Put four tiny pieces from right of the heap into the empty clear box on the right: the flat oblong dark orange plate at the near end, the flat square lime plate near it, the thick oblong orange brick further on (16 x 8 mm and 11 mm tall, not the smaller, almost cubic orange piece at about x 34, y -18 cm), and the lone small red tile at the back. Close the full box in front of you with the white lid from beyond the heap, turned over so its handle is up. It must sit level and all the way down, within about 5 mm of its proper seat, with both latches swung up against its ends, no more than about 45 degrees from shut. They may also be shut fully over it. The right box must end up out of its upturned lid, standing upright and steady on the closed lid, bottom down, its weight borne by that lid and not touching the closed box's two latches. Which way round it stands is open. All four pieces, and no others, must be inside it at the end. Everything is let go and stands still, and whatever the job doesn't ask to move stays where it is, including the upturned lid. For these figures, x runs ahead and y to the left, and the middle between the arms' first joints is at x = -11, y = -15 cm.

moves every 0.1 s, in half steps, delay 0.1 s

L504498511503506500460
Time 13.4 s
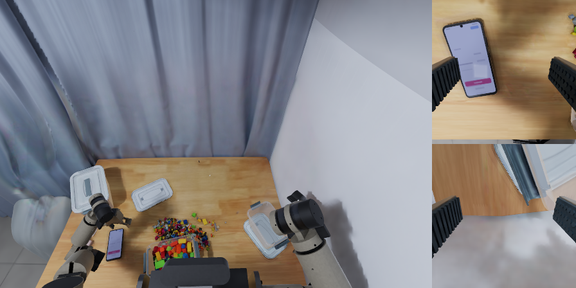C545 R596777350498600498498502600076e553659328 L373782372501600504600498505077e348746330

L508494519504512498460
L517490540508522496460e476466509
L526488562512534494468e475458514
L528490579516544495483
L538494593519550492493
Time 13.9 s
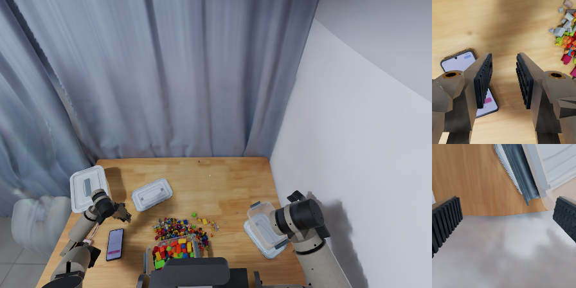C545 R596777350498600498498502600076e553659328 L379780384508599512598495481020e346740333

L539502594519552492500
L541510596520552493500
L541518596519552492500
L541522596519552492500
L533520580516544492500
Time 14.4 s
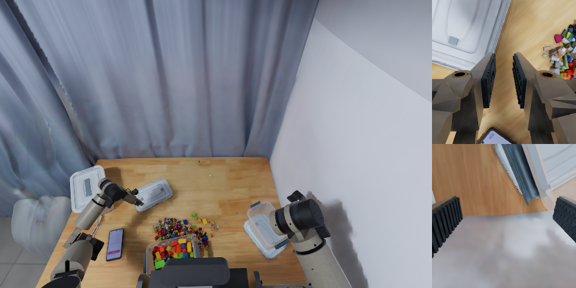C545 R596777350498600498498502600076e553659328 L391783411526594522574496433017e350734339

L528518566513536492500
L519512544508524496500
L512506524504514498500
L506502512503506500500
hold
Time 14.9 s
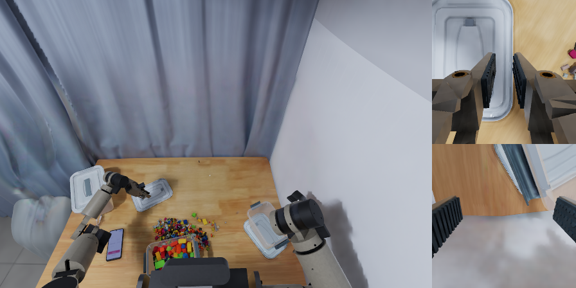C545 R596777350498600498498502600076e553659328 L397787424536590523554500416017e357727344

hold
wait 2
L498516496
L497530490
L498554483
L497576478
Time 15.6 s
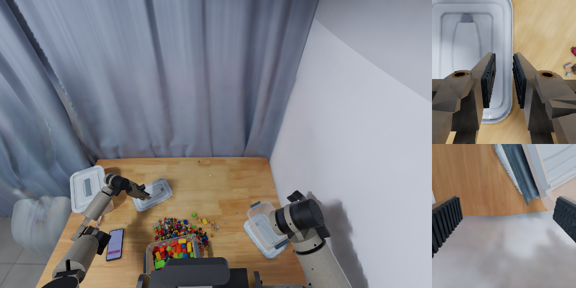C545 R596777350498600498498502600076e553659328 L397792423536590523554500416017e357730343

L497572478
L498564483
L497552490
L499540494
L500532497
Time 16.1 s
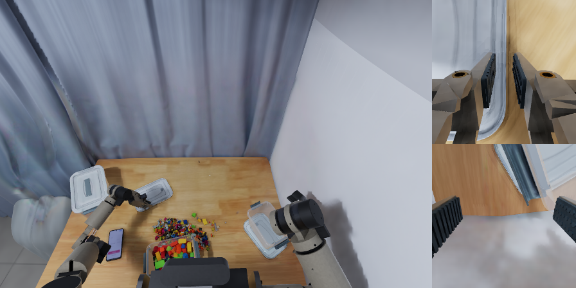C545 R596777350498600498498502600076e553659328 L396808419536590523554500416017e356740338

L501526498
L501514498
hold
hold
hold
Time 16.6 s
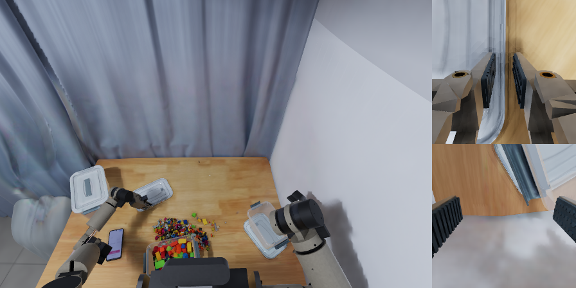C545 R596777350498600498498502600076e552659327 L396813419536590524554501416017e357742337

R500486500500500500460 L500502500500502500483
R497472500500500500460 L500504500500502500483
R500500500500500500468 L500500500500500500492
R500500500500500500488 L500500500
R497490498 L501496498
